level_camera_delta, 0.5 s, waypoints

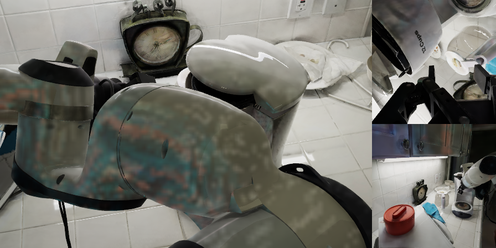R -68 642 680, 65 55 53, -68 73 8, 56. Camera 920, 0 72 69, 100 0 0

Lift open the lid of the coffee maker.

R576404431488456439495
